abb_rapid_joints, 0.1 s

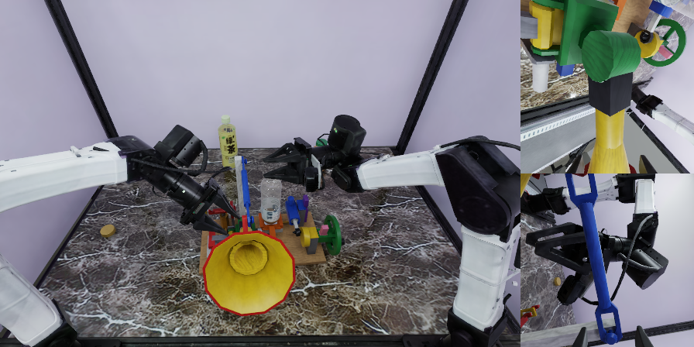R joints 34 111 70 49 -76 -70, 295 -22 270, -32 95 5, 23 3 97, 35. L joints -42 92 75 -45 41 -74, 203 67 190, -19 -73 -66, 45 -66 60, 42. Camera -171 -6 653, 76 1 -65, 0 -100 -1
T_ROB_R: MoveAbsJ [34.2,111.0,70.0,49.3,-76.5,-69.5], vmax, fine, tool0;
T_ROB_R: g_MoveTo 34.6;
T_ROB_L: MoveAbsJ [-41.7,91.7,74.7,-45.5,41.3,-73.8], vmax, fine, tool0;
T_ROB_L: g_MoveTo 42.0;

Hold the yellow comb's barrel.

T_ROB_R: g_MoveTo 35.4;
T_ROB_L: MoveAbsJ [-41.7,91.5,75.0,-45.7,41.5,-73.8], vmax, fine, tool0;
T_ROB_L: g_MoveTo 42.4;
